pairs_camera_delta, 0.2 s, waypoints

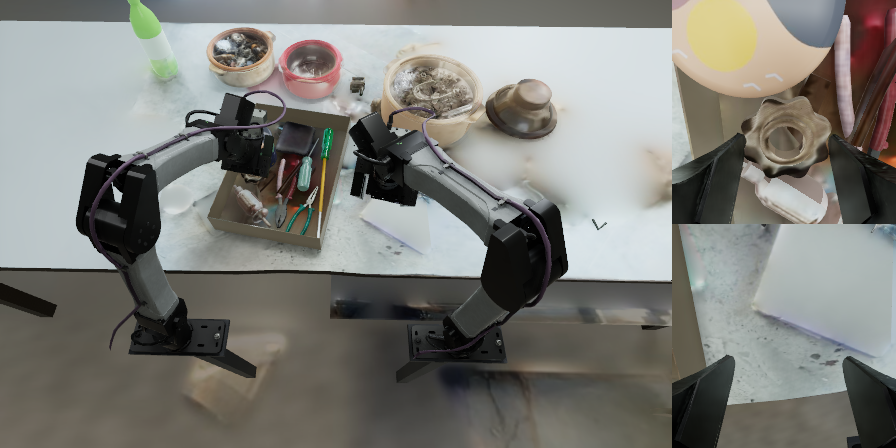R 106 -62 841, 9 2 100, 98 19 -9, 86. L -214 -140 954, 11 -4 99, 98 20 -10, 65. Camera 845, 0 -46 -89

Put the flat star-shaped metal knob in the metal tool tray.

R: position x=+0 y=+0 z=+0 rotation rx=-0.1 ry=+0.0 rz=-0.1 grip=+1 | L: position x=+1 y=+13 z=+27 rotation rx=-1.6 ry=-0.5 rz=+0.2 grip=-41
